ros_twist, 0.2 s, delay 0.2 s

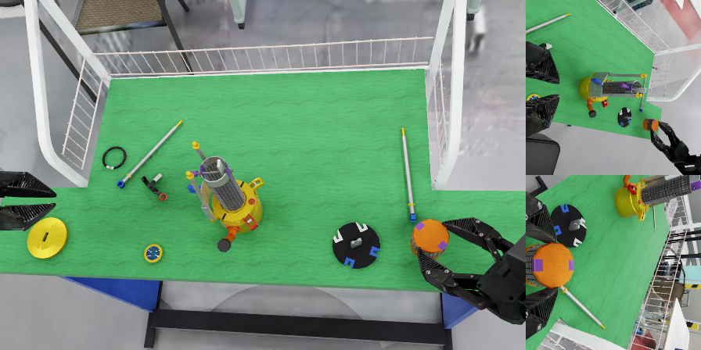R 389 -309 90, 57 64 -51, 74 -67 -1, 53. L 365 230 263, 26 -73 -64, -94 -33 0, 15. Camera 160 -200 874, 38 19 -91, 10 -98 -16

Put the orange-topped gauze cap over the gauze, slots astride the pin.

right_twist: {linear: {x: 0.065, y: 0.181, z: 0.140}, angular: {x: 0.05, y: 0.16, z: 0.68}}
right_gripper: {position: 0.011}
left_twist: {linear: {x: 0.000, y: 0.000, z: 0.000}, angular: {x: 0.00, y: 0.00, z: 0.00}}
left_gripper: {position: 0.016}
